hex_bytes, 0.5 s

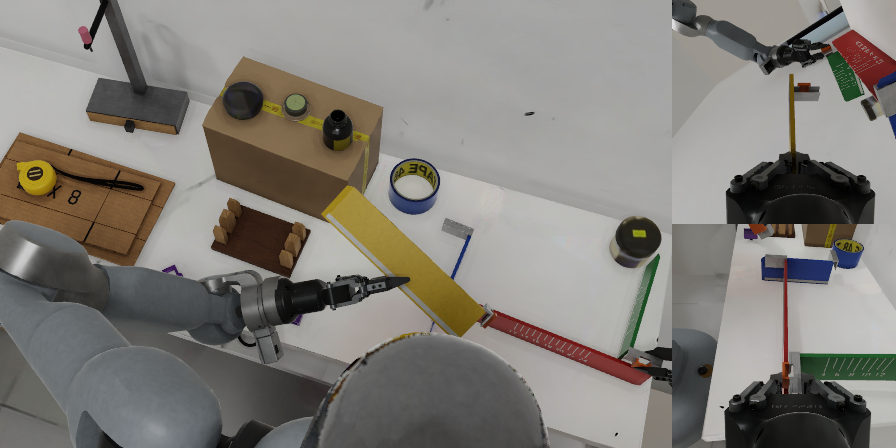R 472 1215 366, -63 71 32, 39 -6 92, 21. L 100 1112 458, 96 -25 7, 18 85 49, 6. Camera 1300, 0 90 44, 100 0 0

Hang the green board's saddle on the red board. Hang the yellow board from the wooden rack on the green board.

7DD7B081D800800800FFF7FB7FF806800800800FFF
